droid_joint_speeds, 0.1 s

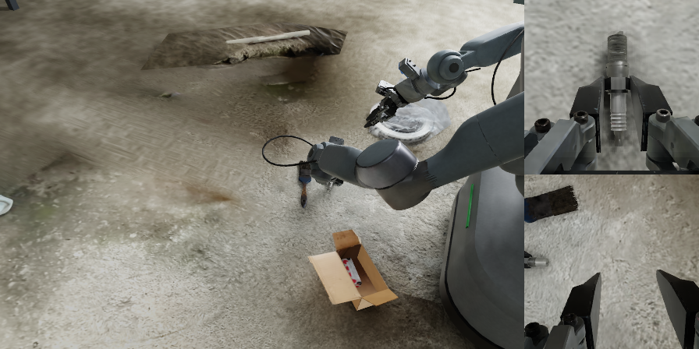R joints -81 36 4 116 65 -27 34, 371 -272 185, 57 5 -82, 9 -100 0, 40. L joints 18 -81 64 -47 -26 12 31, 424 -112 15, 1 -53 -85, -100 -2 0, 18. Camera 261 808 993, 29 -63 -72, -91 -42 0

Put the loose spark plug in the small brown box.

[0.00, 0.00, 0.00, 0.00, 0.00, 0.00, 0.00, 0.61, -0.09, 0.16, -0.02, -0.38, -0.02, 0.28, 0.00, 1.00]
